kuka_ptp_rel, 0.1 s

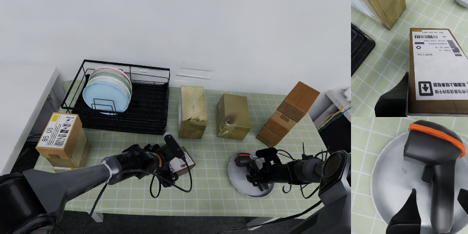R joints -35 104 -34 53 17 -96, 261 -422 34, 32 7 -95, 17 -99 -1, 71. L joints -49 111 -70 -1 21 11, 292 -71 106, 29 -39 -87, -89 -45 -10, 80. Camera 0 4 765, 60 -16 -79, -12 -99 11

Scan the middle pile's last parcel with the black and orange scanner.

R: PTP_REL {A1 -0.22, A2 0.10, A3 -0.10, A4 0.26, A5 0.29, A6 -0.58}
R: GRIP(30.8)
L: GRIP(39.3)
